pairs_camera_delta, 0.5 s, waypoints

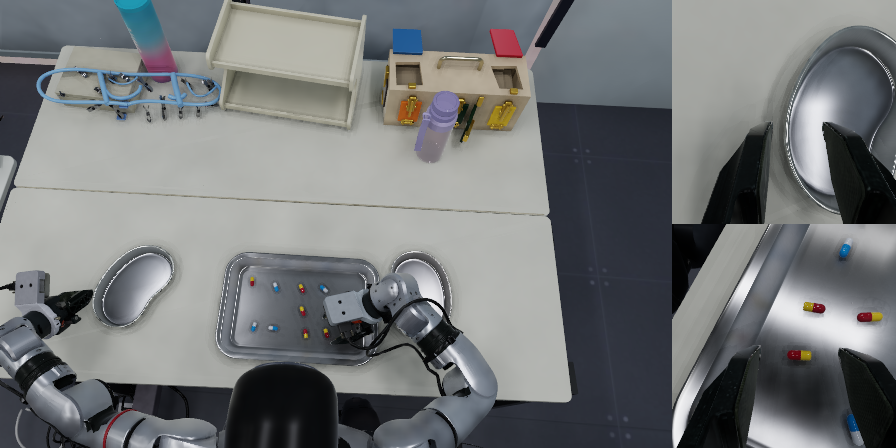R -8 193 940, -68 49 54, -31 -86 40, 46. L -471 130 943, 23 -35 91, 95 -12 -29, 29. Camera 982, 2 -40 -91

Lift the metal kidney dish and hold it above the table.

R: position x=-2 y=-1 z=-2 rotation rx=+0.3 ry=-0.1 rz=+0.1 grip=+1 | L: position x=+5 y=+6 z=+33 rotation rx=-1.3 ry=-1.6 rz=+1.2 grip=-1
